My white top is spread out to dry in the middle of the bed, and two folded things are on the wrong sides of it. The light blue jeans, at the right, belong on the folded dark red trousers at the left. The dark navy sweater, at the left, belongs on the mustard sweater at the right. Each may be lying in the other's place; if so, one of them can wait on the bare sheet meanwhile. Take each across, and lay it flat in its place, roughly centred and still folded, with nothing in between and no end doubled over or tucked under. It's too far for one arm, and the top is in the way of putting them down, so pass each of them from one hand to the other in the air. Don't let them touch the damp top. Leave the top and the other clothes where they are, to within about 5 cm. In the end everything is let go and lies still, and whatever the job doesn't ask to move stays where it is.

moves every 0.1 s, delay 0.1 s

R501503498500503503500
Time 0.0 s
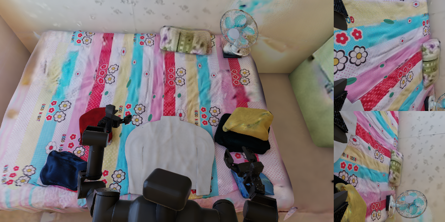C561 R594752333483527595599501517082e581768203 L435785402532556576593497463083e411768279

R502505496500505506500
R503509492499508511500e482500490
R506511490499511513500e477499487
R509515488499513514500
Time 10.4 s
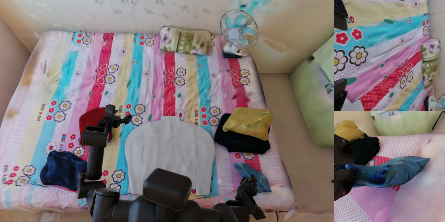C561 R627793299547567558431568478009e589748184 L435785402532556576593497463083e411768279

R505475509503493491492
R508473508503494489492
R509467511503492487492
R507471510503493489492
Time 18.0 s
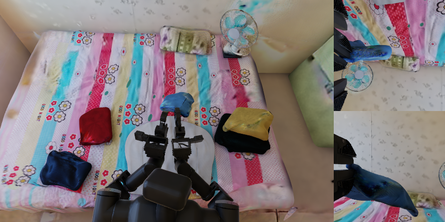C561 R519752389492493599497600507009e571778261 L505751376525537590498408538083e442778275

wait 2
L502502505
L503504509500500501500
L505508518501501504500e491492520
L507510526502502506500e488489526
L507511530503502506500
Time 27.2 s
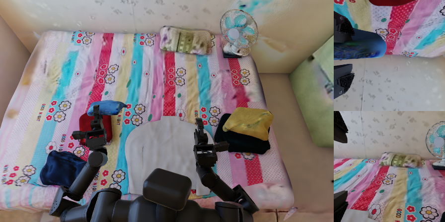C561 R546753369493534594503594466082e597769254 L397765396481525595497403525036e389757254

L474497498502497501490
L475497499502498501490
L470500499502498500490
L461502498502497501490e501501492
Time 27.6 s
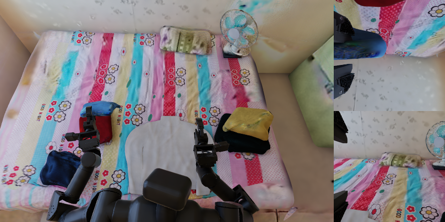C561 R546753369493534594503594466082e597769254 L385767395478525594497403524036e388756250

L474498499e502502495
L475501499502498500490
L471504500502498500490
L467507499502497501490
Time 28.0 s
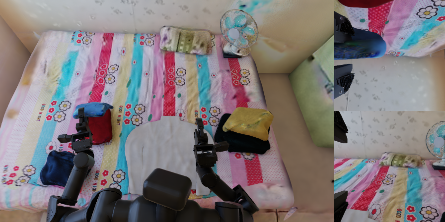C561 R546753369493534594503594466082e597769254 L373770394476524594496403523036e389756248

L476515498
L484523498501499500490
L492518498
L500516494
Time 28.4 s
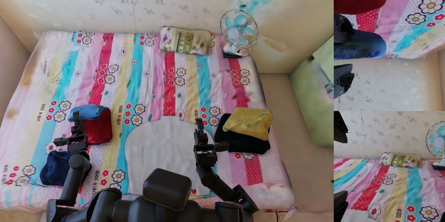C561 R546753369493534594503594466082e597769254 L364777393473523594496403523036e389756247

L504519490500500500490e509509491
L503520490
L504518488498500500490
L505518484498501501490
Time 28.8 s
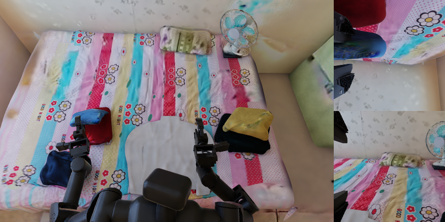C561 R546753369493534594503594466082e597769254 L364787389472526593495403525036e391759245

L505516485
L504516488499500500490
L504517489499500500490
L503514492
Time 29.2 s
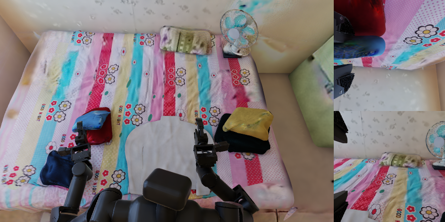C561 R546753369493534594503594466082e597769254 L365796382473529592495404529036e393760240

L502513494498500500490
L502511496498501500490
L502511496
L501509497499500499490e506505498
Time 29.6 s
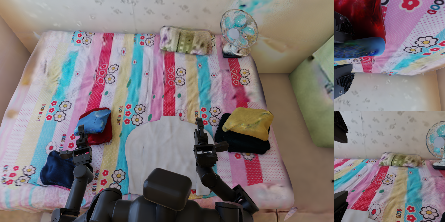C561 R546753369493534594503594466082e597769254 L366803379473532591495405532036e394760238

L502507498e506506499
L501504500500500500490
L502501501
L503502501500501500490
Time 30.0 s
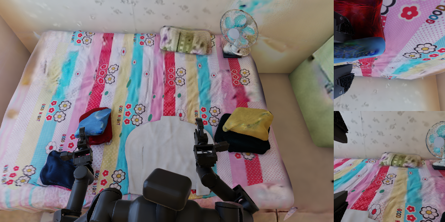C561 R546753369493534594503594466082e597769254 L366807377473534590494406534036e395761238

L502500501
L502500501
L502501500500500500490
L502502500
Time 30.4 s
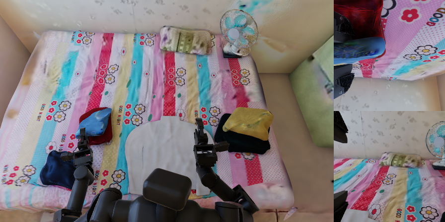C561 R546753369493534594503594466082e597769254 L366809377473535590494406535036e395762238

hold
L501498502
L500497502
L501497502
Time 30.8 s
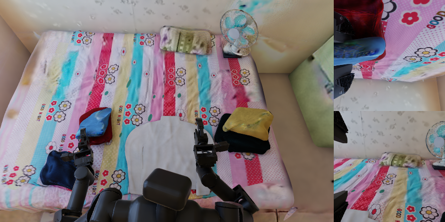C561 R546753369493534594503594466082e597769254 L367810376473536590493407535036e396762238

L501497502
L501497502
L501497502
L501498501
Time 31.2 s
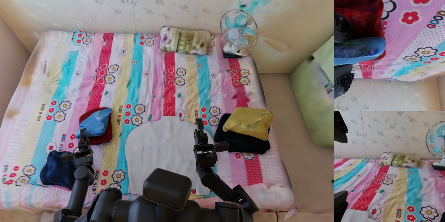C561 R546753369493534594503594466082e597769254 L367810377473535590493407535036e396762238

L500498501
hold
hold
hold
L501496502501500500526
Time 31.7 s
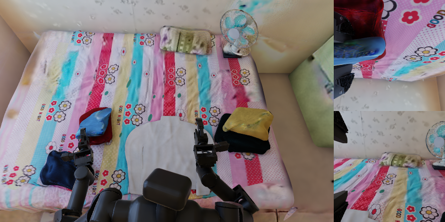C561 R546753369493534594503594466082e597769254 L367810377473535590493406535036e396762238

L501494503501500500526
L501495498501500500523
L501499491500500500511
L504501480
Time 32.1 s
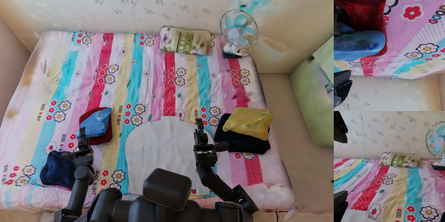C561 R546753369493534594503594466082e597769254 L367807377474534590494406533059e396762237

L506501473
L506500469
L506498467
L507487465
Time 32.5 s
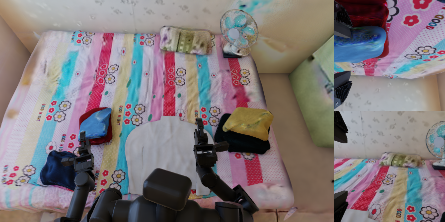C561 R546753369493534594503594466082e597769254 L370806368474533591494406533061e397760227

L507479463498499499500
L506477464497495496500e516491464
L505481465495493492500e521496468
L506486467494490488500
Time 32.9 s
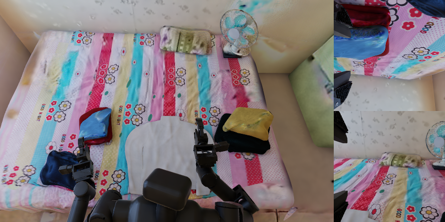C561 R546753369493534594503594466082e597769254 L373798356472536589490407535061e400756215

L504490469493488487500
L506493470493488486500
L506493470493488486500
L505496470493488485500
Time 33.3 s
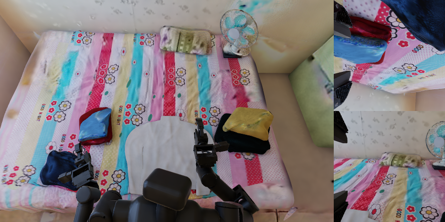C561 R546753369493534594503594466082e597769254 L376793342466551579465415540061e409756207

L504499471493489485500
L502505470493488486500
L501508470493488486500
L501511470493488485500
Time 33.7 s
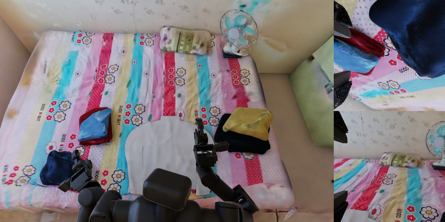C561 R546753369493534594503594466082e597769254 L378793329466566567441430540061e413758206

L500511471493488486500e498500501
L501511472493489487500e496498501
L501510475494491488500
L500507481495493491500
